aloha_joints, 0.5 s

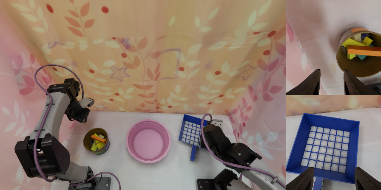R joints 34 41 35 -50 29 35, 204 -269 169, 67 -14 -73, -17 -98 2, 49. L joints 10 89 83 -81 -3 30, 270 365 205, 3 6 -100, -35 -93 -7, 28. Camera -83 23 859, 62 4 -79, 2 -100 -3
[0.167, 1.545, 1.442, -1.422, -0.054, 0.526, 0.31, 0.601, 0.720, 0.603, -0.881, 0.510, 0.615, 0.55]

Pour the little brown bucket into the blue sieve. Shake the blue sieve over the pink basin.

[0.085, 1.795, 1.357, -1.413, -0.242, 0.686, 0.31, 1.251, 1.197, 0.401, -0.795, 0.956, 1.640, 0.54]
